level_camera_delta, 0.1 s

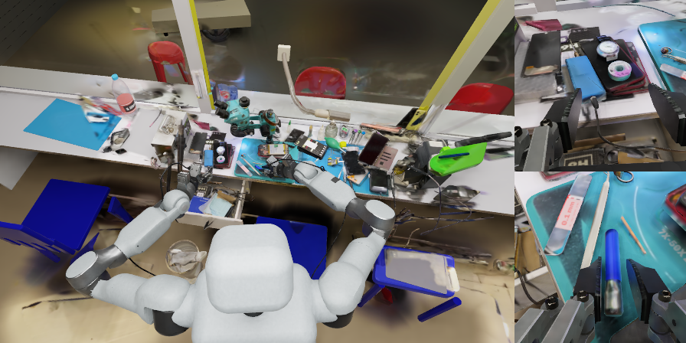R 2 1198 782, -60 64 47, 62 0 79, 24. L -260 1104 729, 21 50 84, 97 -1 -24, 56. Camera 1215, -1 84 54, 100 2 0

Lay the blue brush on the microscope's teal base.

R502493499500500500501 L500500500500500500501
